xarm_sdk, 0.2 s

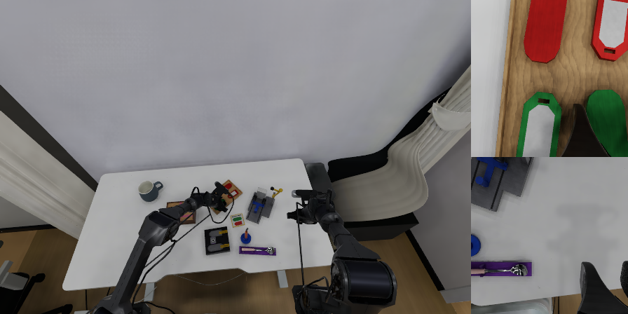R 268 -340 232, 24 -3 -97, -11 -99 0, 24. L 475 -17 17, 33 -36 -87, -74 -67 0, 43. Camera -44 -66 1058, 61 -4 -79, -9 -100 -2
right.set_servo_cartesian([267.7, -340.5, 232.3, 179.9, -14.3, -6.2])
right.set_gripper_position(205)
left.set_servo_cartesian([475.3, -16.8, 16.6, -179.9, -29.1, -47.6])
left.set_gripper_position(362)

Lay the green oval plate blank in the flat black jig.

right.set_servo_cartesian([267.6, -340.5, 232.2, 179.9, -14.3, -6.1])
right.set_gripper_position(209)
left.set_servo_cartesian([477.1, -16.8, 17.6, -180.3, -29.8, -46.4])
left.set_gripper_position(367)
